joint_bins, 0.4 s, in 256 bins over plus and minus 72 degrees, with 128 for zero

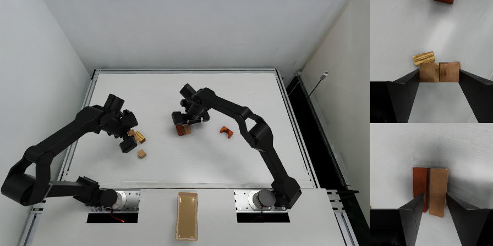R joints -49 140 119 -56 -15 27, 354 6 20, -1 34 -94, 31 -89 -33, 36. L joints 71 78 55 -51 12 37, 246 249 100, 17 -29 -94, -87 -50 0, 53. Camera -119 10 828, 51 0 -86, 0 -100 0

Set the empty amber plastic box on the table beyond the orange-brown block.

128 128 129 127 128 128 110 128 128 128 128 128 128 39
